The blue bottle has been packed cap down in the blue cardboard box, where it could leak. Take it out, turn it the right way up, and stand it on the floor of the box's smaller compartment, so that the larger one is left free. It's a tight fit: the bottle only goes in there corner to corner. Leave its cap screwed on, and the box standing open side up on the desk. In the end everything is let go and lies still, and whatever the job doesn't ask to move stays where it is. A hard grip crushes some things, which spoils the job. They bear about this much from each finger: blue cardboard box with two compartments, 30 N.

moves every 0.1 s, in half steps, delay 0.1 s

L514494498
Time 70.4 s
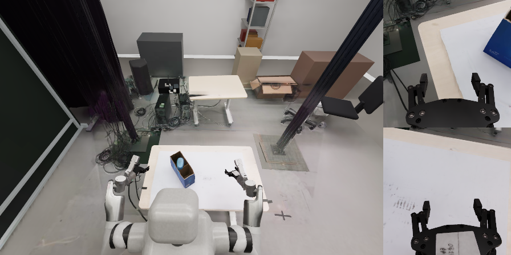C547 R578767391480557579597499526071e580757266 L419765396525556579595502469070e405754270

L530490497
L554480496500502500500
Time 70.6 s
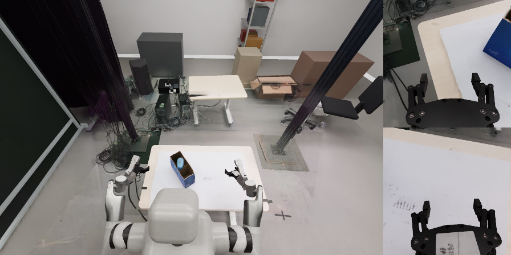C547 R578767391480557579597499526071e580757266 L421764396525556579595502469070e406755271

L568474497
L568472497500504498500
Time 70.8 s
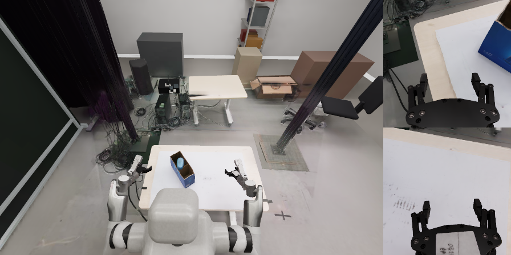C547 R578767391480557579597499526071e580757266 L427762396524557579595503469070e408756272

L568474497
L568472497
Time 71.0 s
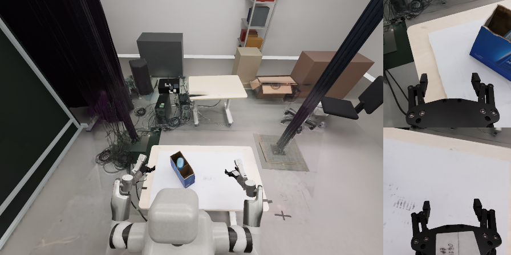C547 R578767391480557579597499526071e580757266 L433760395525557578595502468070e411757274

L576470496500504498500
L550478499e478492519
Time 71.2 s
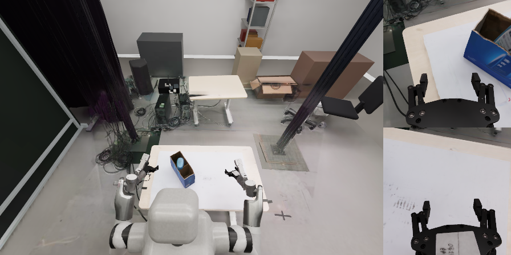C547 R578767391480557579597499526071e580757266 L441757394526557578594501467070e412758276

L550484497e440474521
L556488494498502504500
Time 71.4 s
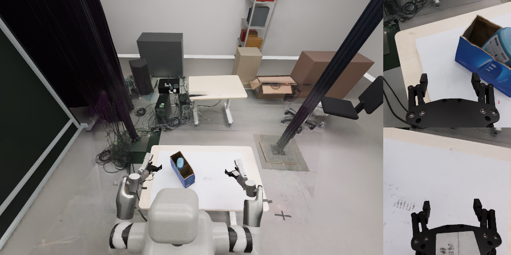C547 R578767391480557579597499526071e580757266 L445756394527557578595500467070e408756278

L574486492498506504500
L548488497
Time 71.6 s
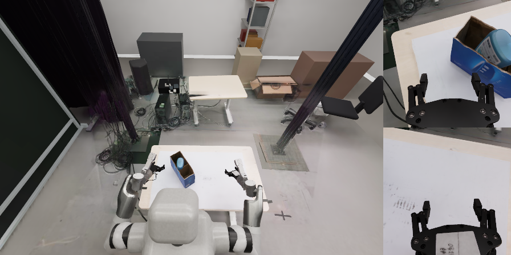C547 R578767391480557579597499526071e580757266 L452755393527558577594500466070e405754281

L548494497
L562498495498502500500e509502529
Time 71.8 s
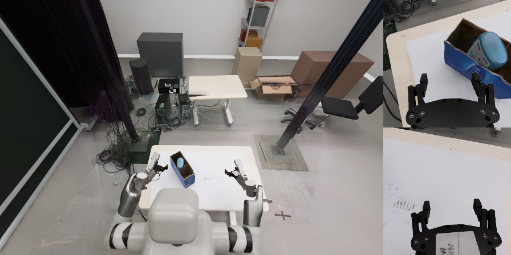C547 R578767391480557579597499526071e580757266 L458754393527559576594501466070e405754285

L582496491e518504536
L550494499
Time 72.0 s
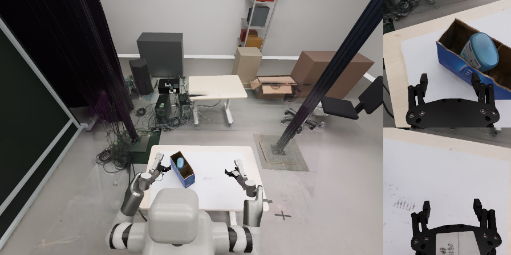C547 R578767391480557579597499526071e580757266 L464754392528559576594501465070e407755288

L546496497
L544498497500502500500
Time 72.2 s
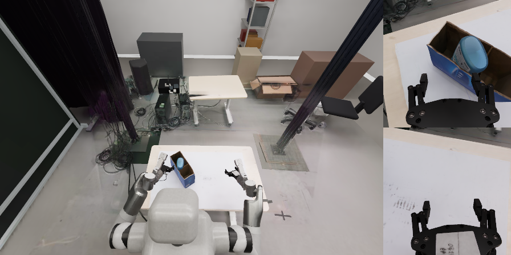C547 R578767391480557579597499526071e580757266 L467754392527559576594501465070e409755289

L550500495e513500523
L538500498e502496522
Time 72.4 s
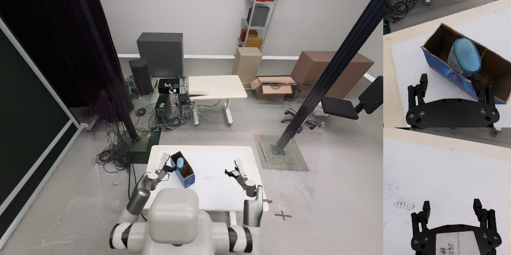C547 R578767391480557579597499526071e580757266 L472754392529559575593500464070e411756291

L528500499
L522500498
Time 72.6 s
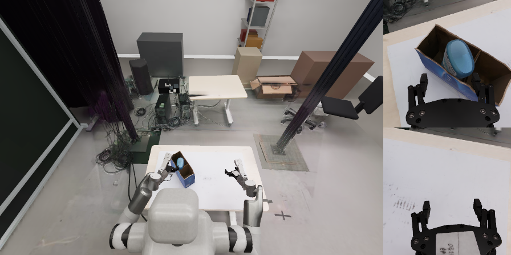C547 R578767391480557579597499526071e580757266 L475754392529559575593501464070e411756293

L520500498498502498500
L516500500e482486522
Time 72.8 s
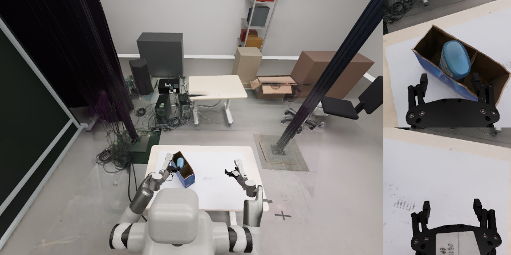C547 R578767391480557579597499526071e580757266 L478754391530559575593499463070e412755294

L514500500e473480525
L508500501
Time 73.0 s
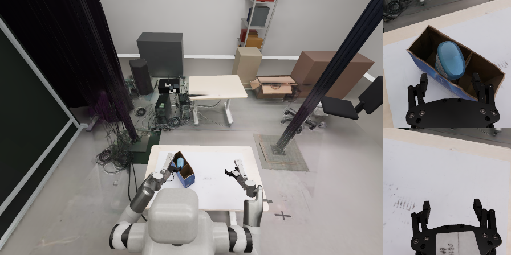C547 R578767391480557579597499526071e580757266 L479754391530559575593499463070e411754295

L514502498
L512502501e484486520
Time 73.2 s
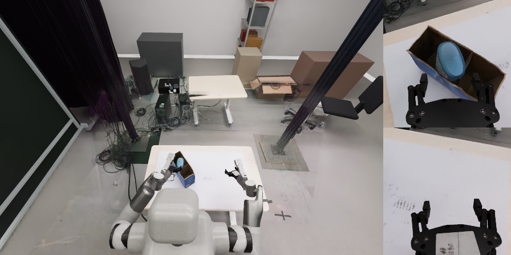C547 R578767391480557579597499526071e580757266 L480754391530559575593500463070e409753297

L506500501e478484519
L496500502
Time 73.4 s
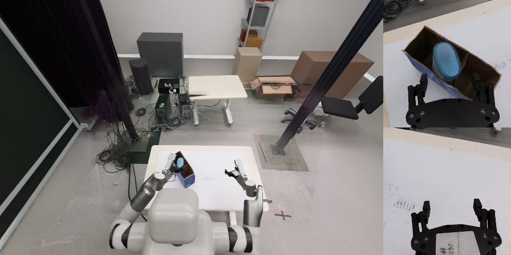C547 R578767391480557579597499526071e580757266 L481754391530559575593500463070e408753298

hold
hold
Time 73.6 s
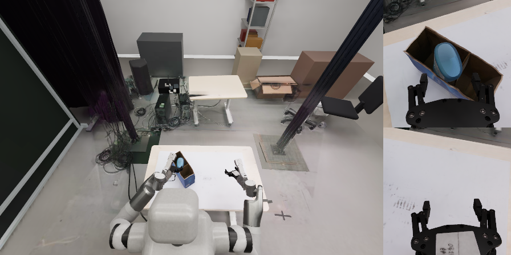C547 R578767391480557579597499526071e580757266 L481754391530559575593500463070e408752299

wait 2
L505510508500496500500
L507520513500490500500
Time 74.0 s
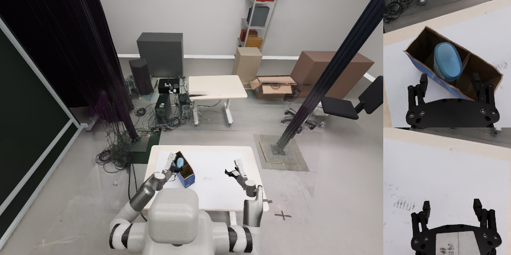C547 R578767391480557579597499526071e580757266 L480754392529559575593500464070e408752299

L519536522498484500500
L523544528498480500500e530506521
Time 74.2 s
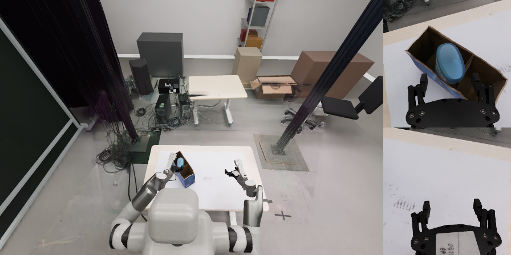C547 R578767391480557579597499526071e580757266 L481758394524559577595501470070e411753300

L522536520498486498500e518500520
L514526519500488500500
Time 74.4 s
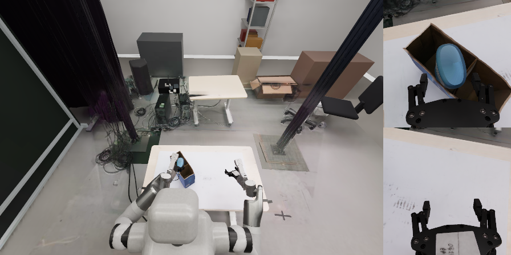C547 R578767391480557579597499526071e580757266 L483762396519560578597500476070e414754301

L510524519500486500500
L512524515500490500500
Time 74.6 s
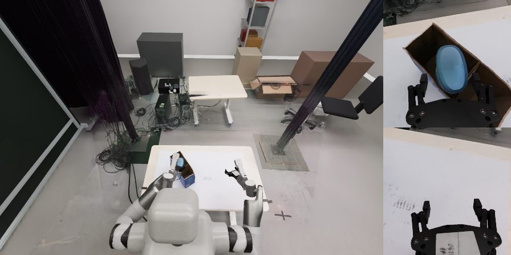C547 R578767391480557579597499526071e580757266 L484764399515560579598500481070e416754302

L509518513500492500500
L507514511500494500500
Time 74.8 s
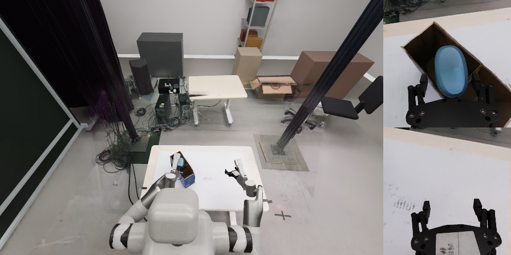C547 R578767391480557579597499526071e580757266 L484767400512559580599500485070e419755303

L507508507500496498500e525510493
L505508506500496498500e527512489
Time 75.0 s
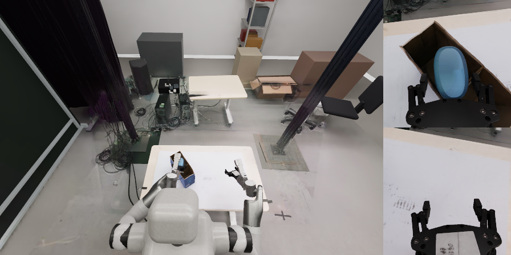C547 R578767391480557579597499526071e580757266 L485767401511559580599501486070e420756302

L505512506498494498500
L505512508498494500500
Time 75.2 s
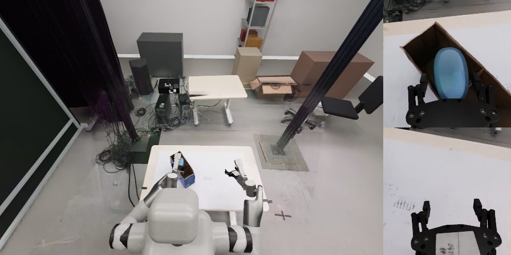C547 R578767391480557579597499526071e580757266 L485768402509559580599500488070e423756302

L505510510500494500500
L505506506500498500460
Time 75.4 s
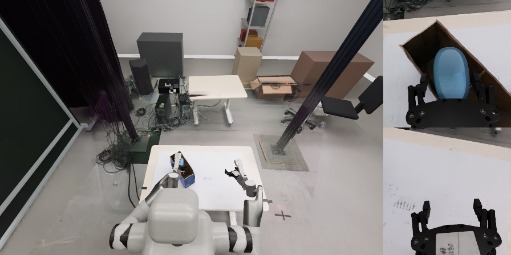C547 R578767391480557579597499526071e580757266 L485769403507560580600500491064e424757302

L504502500500500500460e513506493
L502498500500500498460e511506491
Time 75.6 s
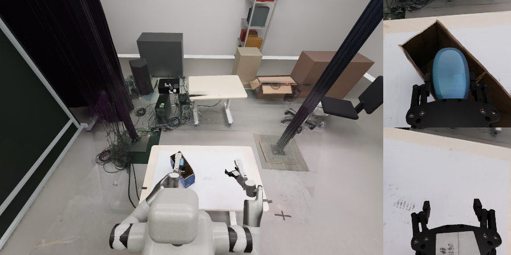C547 R578767391480557579597499526071e580757266 L485769403507559580600501491051e425757301

L504500498500500498460
L502498500500500498460
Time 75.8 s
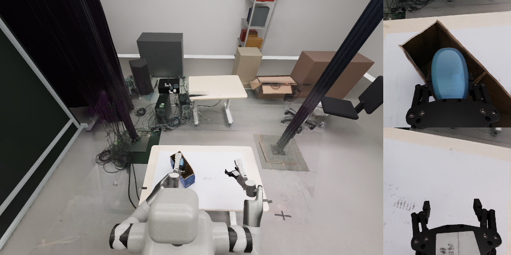C547 R578767391480557579597499526071e580757266 L485770403507559580600500491051e425757301

L504500500500500498460
hold
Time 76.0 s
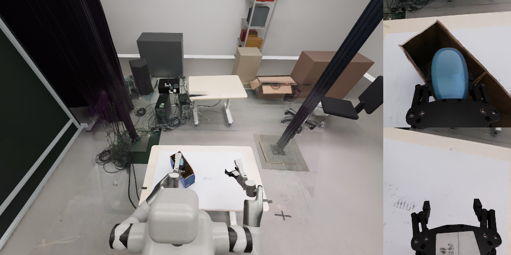C547 R578767391480557579597499526071e580757266 L485769403507560580600500491051e426757301

hold
hold
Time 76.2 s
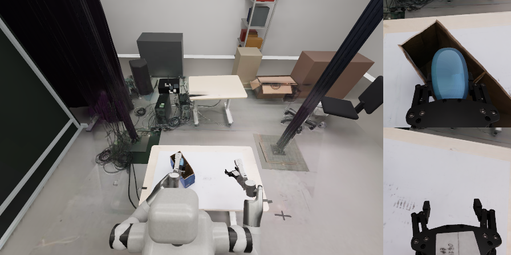C547 R578767391480557579597499526071e580757266 L485769403508560580600500491051e426757301

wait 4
L500490502500506500490
L500482504500510500490
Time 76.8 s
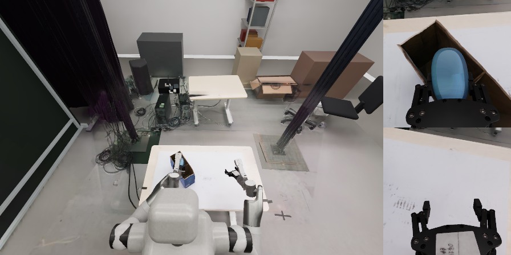C547 R578767391480557579597499526071e580757266 L486769403509560580599499489051e425757301

L499456510502518502490
L502434514502526502490
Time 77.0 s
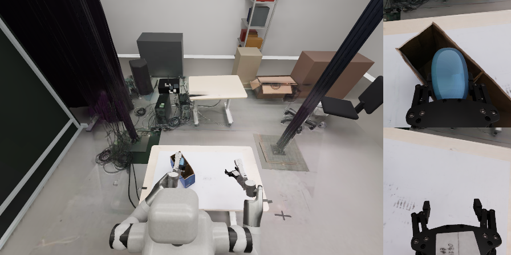C547 R578767391480557579597499526071e580757266 L487765403517560578598499480051e423756304

L496420517502522500490
L493418513504516500490
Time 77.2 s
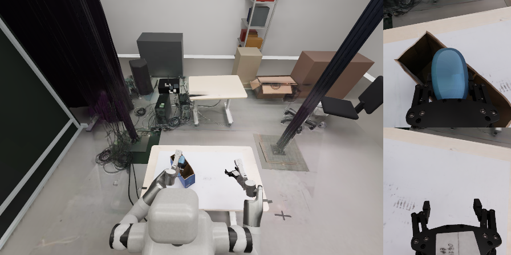C547 R578767391480557579597499526071e580757266 L487759404522561576596499473051e422754306

L497424508504514500490e477470543
L497424506502514502490e475466547
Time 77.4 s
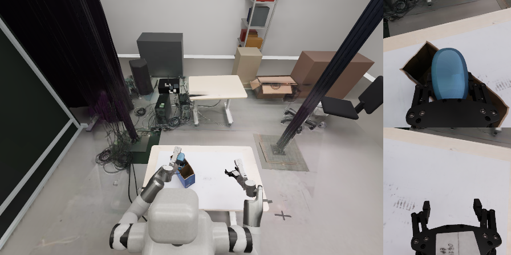C547 R578767391480557579597499526071e580757266 L488752404527560575595498468051e420752310

L493420509504512504490
L497416508504512500490
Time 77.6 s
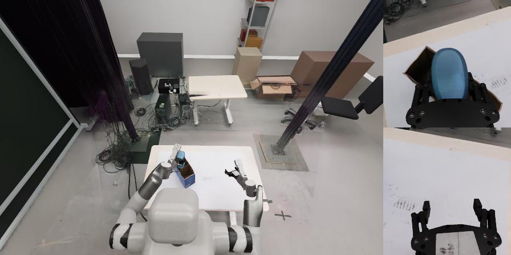C547 R578767391480557579597499526071e580757266 L487745405529560574593500463051e419749314

L499448506502506500490e482468534
R496498498502498502500 L497444506504506500490e470460538
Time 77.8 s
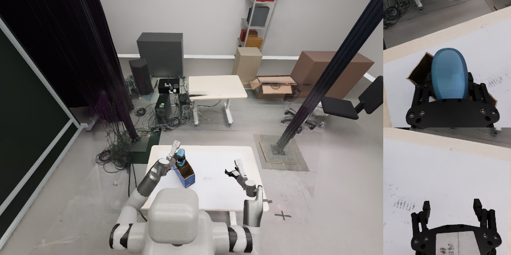C547 R578767391480557579597499526071e580757266 L488739405533560573592498461051e418746318

R494494499 L494436503502510502490
R494494499502498502500 L493422507504510502490
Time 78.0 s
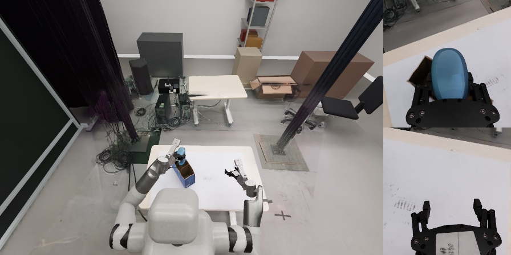C547 R578767391479557580596499527071e580757265 L488733405536560571590498457051e416742321

R483484496507492507500 L493430507501510492490e459448531
R473476493509488511500 L487438506500510486490e447452516
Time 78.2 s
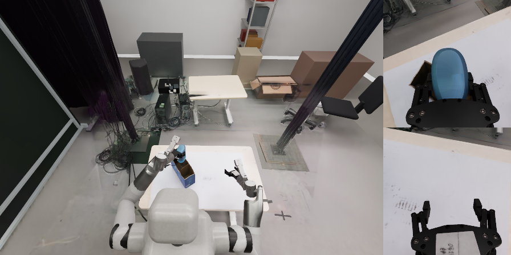C547 R576765391475554580596501529071e580757265 L488726404541559570588495452051e412737324

R469470491511488513495 L480464502500506478490
R461464490514484515495 L481486496497502468490
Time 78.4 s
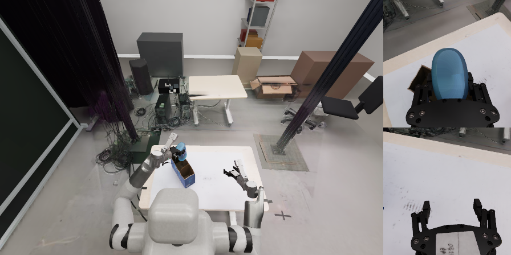C547 R572762390469550581594504534070e579757264 L487721405548555568585489449051e409736324

R458464488516482514500e500498484 L483504490494502464490e450514449
R460464488516484514500 L481504490494502464490e438502446
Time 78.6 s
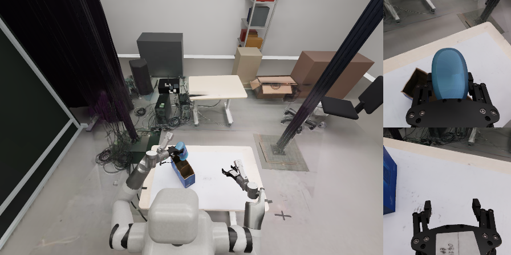C547 R567758389460543581591507541067e579757262 L487721403557549566582475448051e405737319

R460466488514484515500 L475506493494502466490
R460464488516484514500 L481506490492502465490
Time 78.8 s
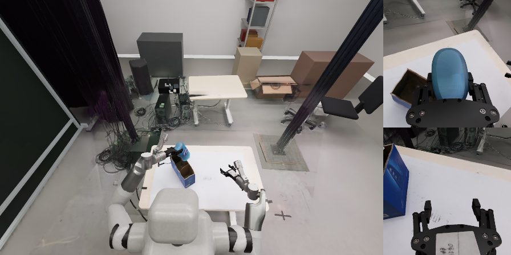C547 R563754388453536581588509547067e578757261 L485720403564542565577464448051e400739314

R460464488516484514500 L481506490492502465490e464508446
R460466488514482515500 L483506490494502464490e464504448
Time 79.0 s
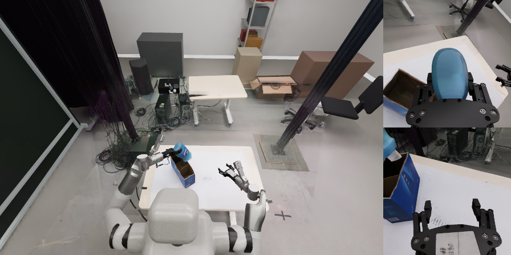C547 R558750387447529580584510553067e577757261 L484720401570534563570452448051e397740308

R461466490514482515500 L479510492492502467490
R461464492514484517500 L481510492492504467490
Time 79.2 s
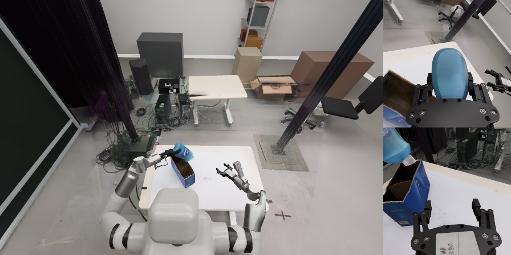C547 R554746386440522577580512559067e577757261 L483720400575526561563442448051e395741303

R459464490514484517500 L481508492492502465490
R459464490516482516500 L481508492492502465490
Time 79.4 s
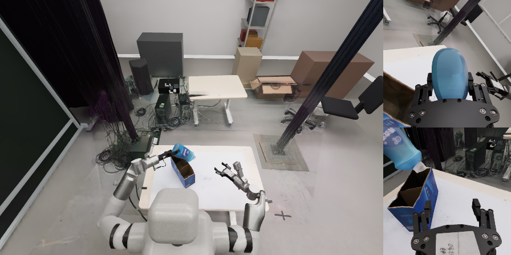C547 R550742384434514574575513564067e575758262 L481720399579517559554433448051e394743299

R457464491516482516500 L483508492492502465490
R457466491514482515500 L483506494492502465490
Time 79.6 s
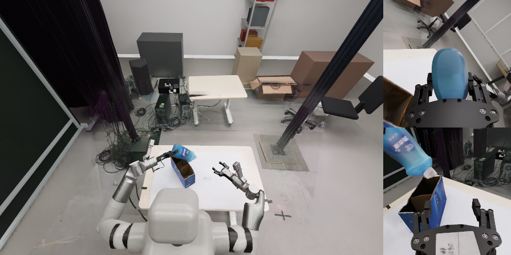C547 R546738383429505570570513570067e574759263 L480720398581508558544426449051e395745294

R457464491514482515495 L485506492492504463490
R459462490516484516495 L485506492492504463490
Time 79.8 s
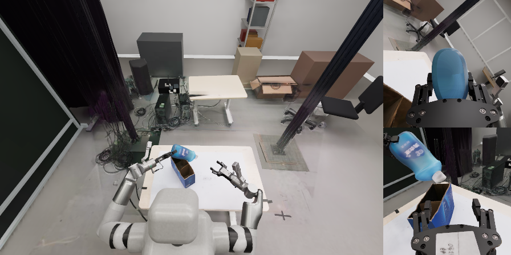C547 R540733382423496564563513576064e573759265 L478720397583495556529418450051e397748290

R457462491516482516500 L485506492492502463490
R457464491516482516500e506500517 L485504492492502463490
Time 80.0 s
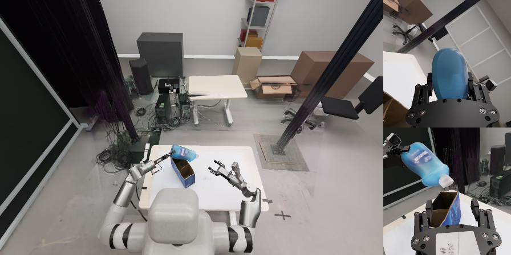C547 R537730381421490560559512580062e572760267 L477719396582488556520415452051e398749288

R459462490516482516500e510498517 L487506491492504463490
R459468490513482513500 L485504494492504463490e536524478
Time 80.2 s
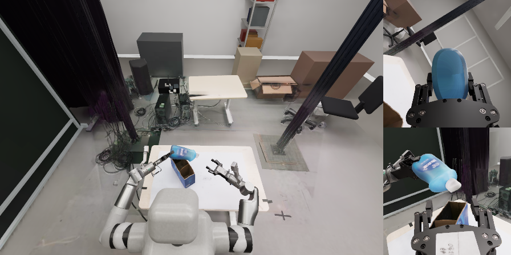C547 R533726380418481554553511584062e572760269 L476719395581478555507412453051e401752285

R457464491514482515500 L485504494492504463490e538524478
R457462491514482517500 L487502491494504462490
